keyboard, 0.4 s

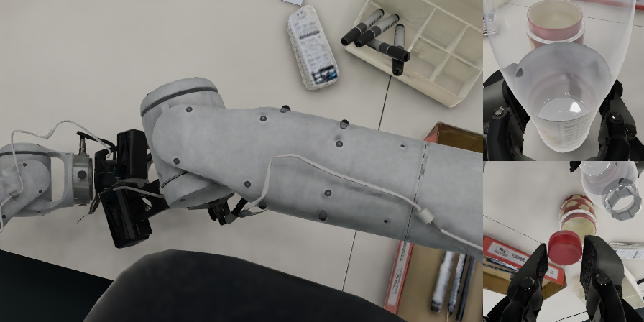R -40 765 118, 0 100 -1, -34 1 94, 32. L -80 924 158, 98 20 6, 6 0 -100, 68. Camera 1018, 0 98 19, 100 0 0

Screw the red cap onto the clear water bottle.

R> a17 r8 w21 q7 x13 L> x15
